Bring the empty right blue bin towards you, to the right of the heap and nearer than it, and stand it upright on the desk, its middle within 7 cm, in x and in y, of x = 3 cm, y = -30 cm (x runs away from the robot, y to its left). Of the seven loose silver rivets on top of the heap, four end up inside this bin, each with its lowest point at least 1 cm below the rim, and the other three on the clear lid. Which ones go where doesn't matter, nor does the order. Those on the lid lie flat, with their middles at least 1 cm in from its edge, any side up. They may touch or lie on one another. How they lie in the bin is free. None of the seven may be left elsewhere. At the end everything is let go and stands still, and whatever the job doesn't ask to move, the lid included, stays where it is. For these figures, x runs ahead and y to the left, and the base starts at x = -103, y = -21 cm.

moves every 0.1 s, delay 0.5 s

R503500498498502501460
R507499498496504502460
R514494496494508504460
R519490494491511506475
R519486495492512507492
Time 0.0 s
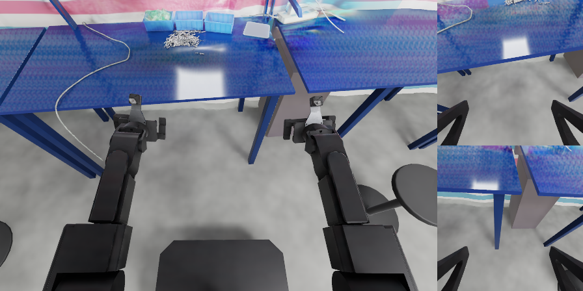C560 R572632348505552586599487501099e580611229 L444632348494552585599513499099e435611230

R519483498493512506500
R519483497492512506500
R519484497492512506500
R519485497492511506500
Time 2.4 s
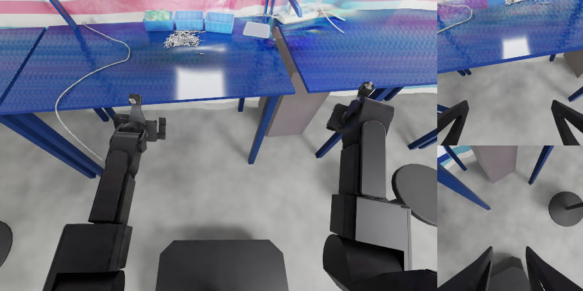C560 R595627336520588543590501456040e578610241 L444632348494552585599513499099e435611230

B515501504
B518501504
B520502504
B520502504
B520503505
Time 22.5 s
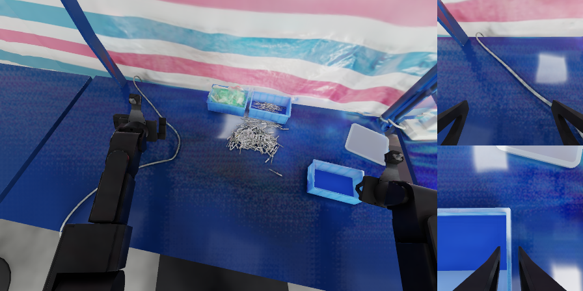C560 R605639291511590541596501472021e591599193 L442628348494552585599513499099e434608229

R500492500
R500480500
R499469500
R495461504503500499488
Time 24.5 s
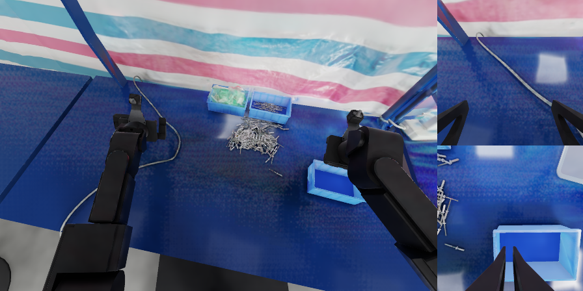C560 R575626305505597524595503470008e613589235 L442628348494552585599513499099e434608229

R468494528497498500500
R478494521
R474500516498499502500
R470503515495500502500e479492533
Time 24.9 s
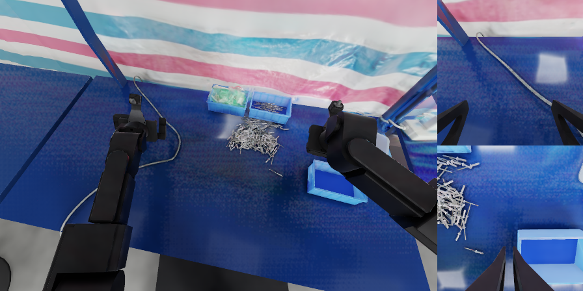C560 R567626311505598518596501470008e614581253 L442628348494552585599513499099e434608229

R461497525496499502500e472488542
R475493522
R476498517498499502500
R471502515495500502500
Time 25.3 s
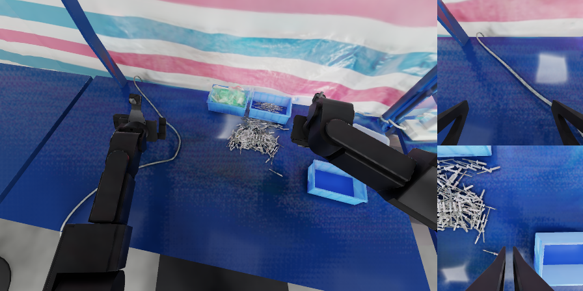C560 R560625319506599515596499471008e609576267 L441628348494552585599513499099e434608229

R462498523496500502500e468487534
R462493526498499502500e468483535
R471494524498499501500
R477499516497500501500
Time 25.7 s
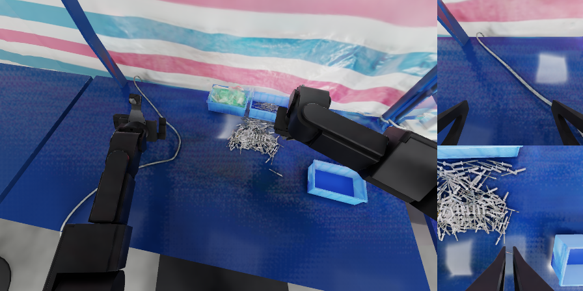C560 R551625325504599510596499472008e601573278 L441628348494552585599513499099e434608229

R479502512497500501500
R481503511498500501500e483490515
R485501509499500502500e488487515
R491499510
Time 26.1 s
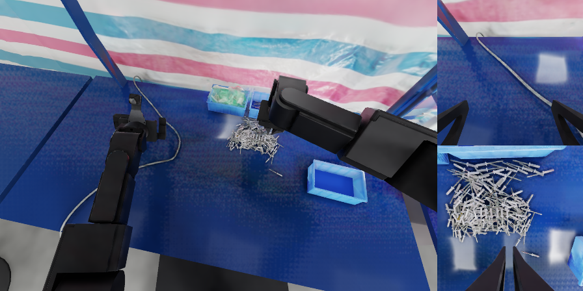C560 R538624333501600504596500472008e592570287 L442628348494552585599513499099e434608229

R492502506
R490506502
R488505502e491496506
R490508499e493496506
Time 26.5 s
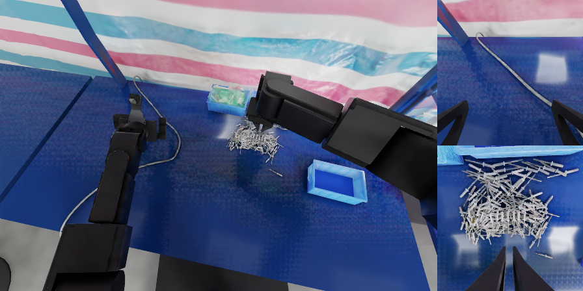C560 R533627335500600500596500471008e586568291 L442628348494552585599513499099e434608229

R495504503
R494500505
R492499503
R490498502
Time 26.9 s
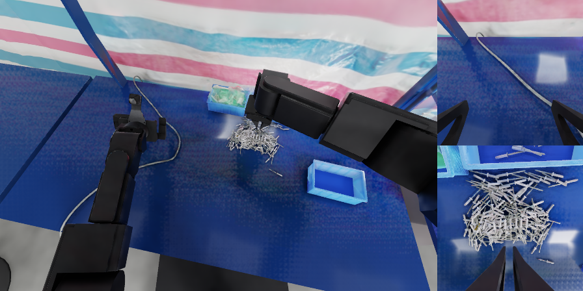C560 R532629337499600499596501471008e585567293 L442628348494552585599513499099e434608229

R490497501
R491497501
R491497501
R491497501
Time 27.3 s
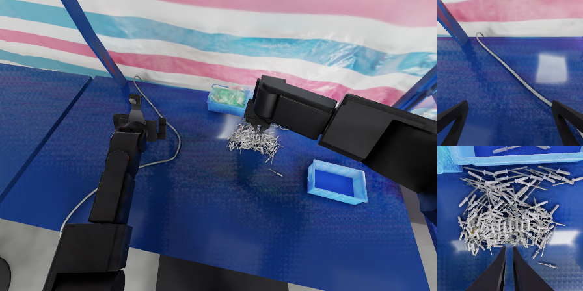C560 R533631337501600500596499471008e584566293 L442628348494552585599513499099e434608229

R493497501
R497498501
R499498502
R499498501
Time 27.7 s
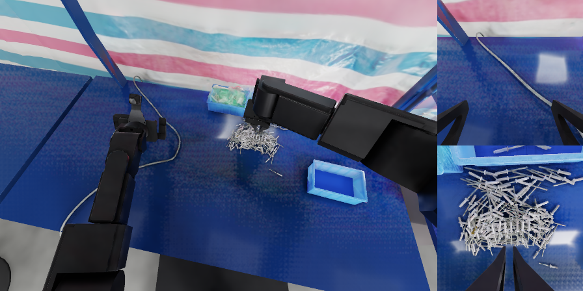C560 R532631337501600500596499471008e584566293 L442628348494552585599513499099e434608229

R499499501
hold
hold
R497501502500498500500
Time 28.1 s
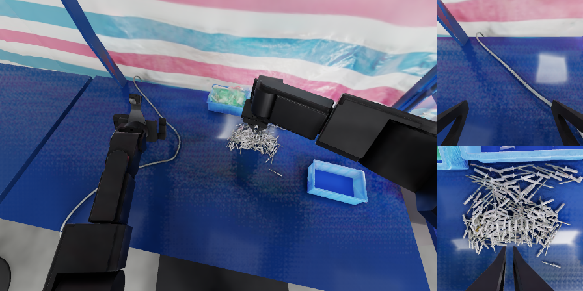C560 R531631337500600500596500472008e583566293 L442628348494552585599513499099e434608229

R495502503
R492506506499496499500
R491509507499494499500
R495509506500495498500
R500510502
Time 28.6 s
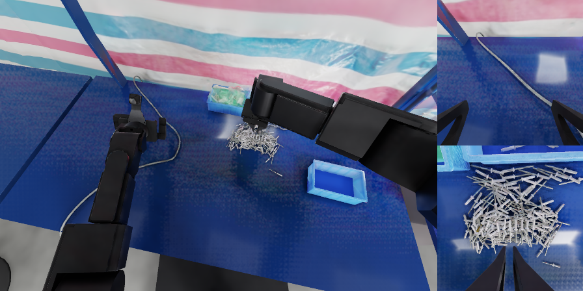C560 R530631337500600500596500473008e582566294 L442628348494552585599513499099e434608229

R502511501e497498503
R501512500e496498503
R502510501
R501508502
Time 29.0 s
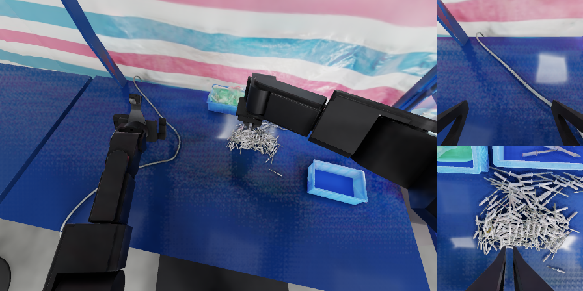C560 R526632340499600500598501480008e580566295 L442628348494552585599513499099e434608229

R501509500
R502511498
R502509497
R502507496
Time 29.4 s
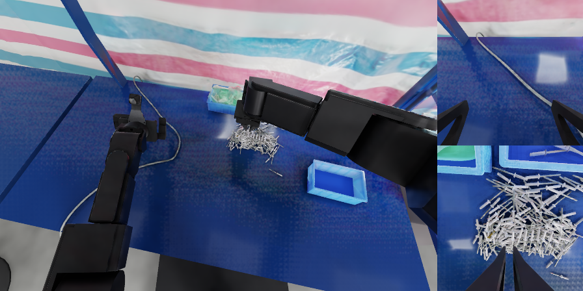C560 R526635341500600500598501480008e578566296 L442628348494552585599513499099e434608229

R501507495
R501507495
R502507495
R501506495
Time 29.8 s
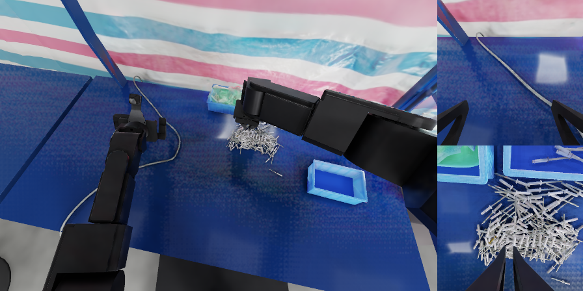C560 R526636342500600501598500480008e577566296 L442628348494552585599513499099e434608229

R501505496
R501503498
R500501500
R500501500
hold
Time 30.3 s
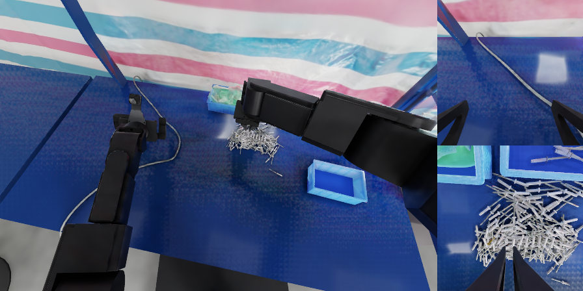C560 R526637341500600501598500480008e577566296 L442628348494552585599513499099e434608229

hold
R501502499500501500500
R502505498499502500500
R502506498499503501500
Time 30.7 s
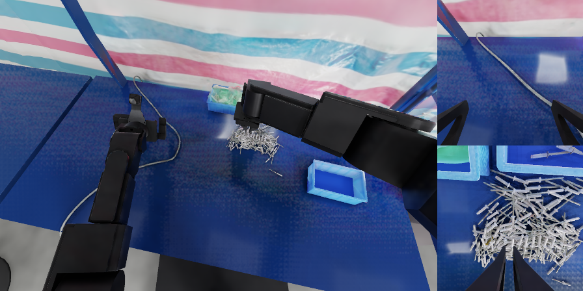C560 R526638341500600500598500480008e577567295 L442628348494552585599513499099e434608229

R502506499500503500500
R501505500
R500505501
R500506501
R501506501
R500505501
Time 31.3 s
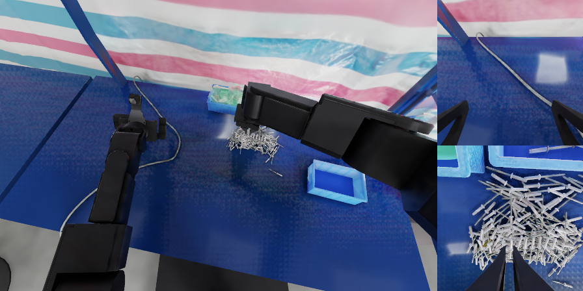C560 R527640340501600500598499478008e576568295 L442628348494552585599513499099e434608229

R500504501
R500503501
R500504500
R500505499
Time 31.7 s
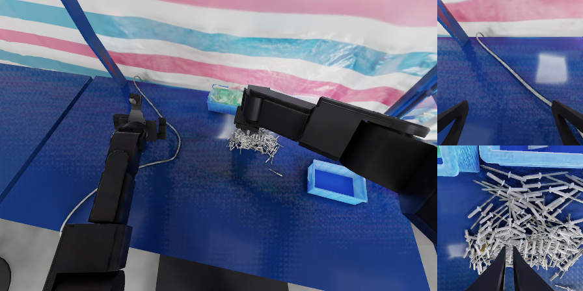C560 R526642340501600500597499478008e576569294 L442628348494552585599513499099e434608229

R500506497
R500506497
R501506497
R501506497
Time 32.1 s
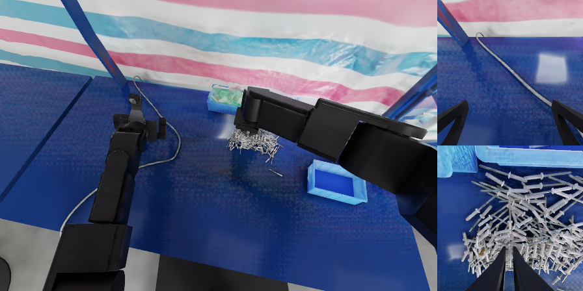C560 R526643340501600500597499477008e575569294 L442628348494552585599513499099e434608229

R501506497
R501506497
R501506497
R501506497
R501506497
R501506497499501500492
R501506497499500500492
R500506496
R500505496
R500500496
